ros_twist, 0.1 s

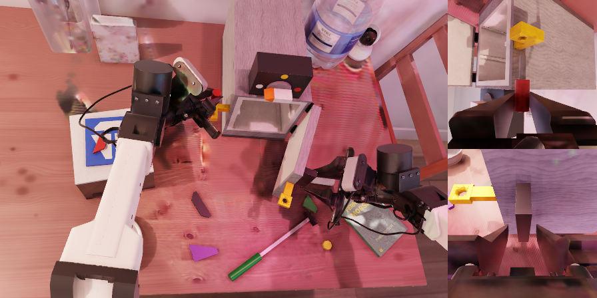R 374 -108 125, 32 73 -61, 92 -40 -1, 35. L 530 99 215, 50 -74 -45, 82 57 -2, 17. Camera 147 201 847, 38 -16 -91, -6 -99 15

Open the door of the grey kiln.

right_twist: {linear: {x: -0.013, y: -0.028, z: 0.145}, angular: {x: 0.00, y: 0.00, z: 0.00}}
right_gripper: {position: 0.036}
left_twist: {linear: {x: 0.002, y: -0.008, z: 0.006}, angular: {x: 0.00, y: 0.00, z: 0.00}}
left_gripper: {position: 0.002}
